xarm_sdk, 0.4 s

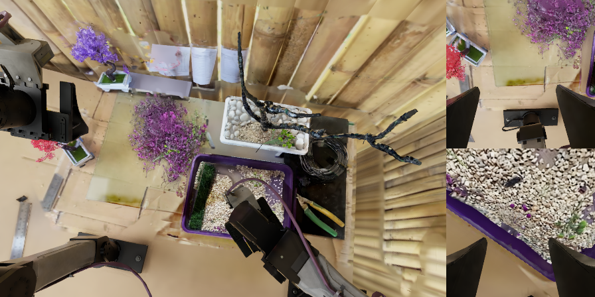R 135 -81 55, 21 27 -94, 71 -70 -4, 70. L 271 351 320, 50 -1 -87, 0 -100 1, 87. Camera 150 1 763, 28 6 -96, 18 -98 -1
right.set_servo_cartesian([135.0, -81.4, 54.6, -177.6, -19.7, 44.7])
right.set_gripper_position(688)
left.set_servo_cartesian([270.8, 350.7, 319.6, 179.1, -29.7, 0.3])
left.set_gripper_position(850)

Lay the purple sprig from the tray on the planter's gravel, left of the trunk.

right.set_servo_cartesian([143.4, -77.4, 60.3, -179.5, -20.6, 44.1])
right.set_gripper_position(692)
left.set_servo_cartesian([270.8, 350.7, 319.7, 179.1, -29.7, 0.3])
